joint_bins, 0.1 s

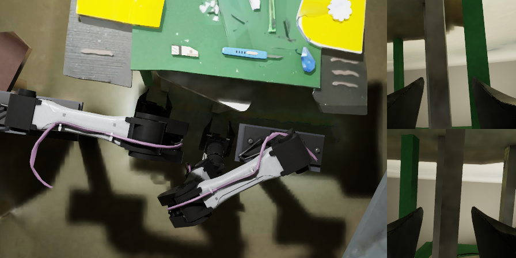R joints 127 196 76 -5 30 -40, 49 -203 164, 70 -10 -71, 8 99 -7, 62. L joints -93 173 67 15 -35 94, 111 32 222, 58 -2 -81, 12 99 6, 63. Camera -1 2 1374, 2 -9 -100, 13 -99 9

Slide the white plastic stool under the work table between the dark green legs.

132 126 129 122 126 132 182 125 125 128 122 128 123 185
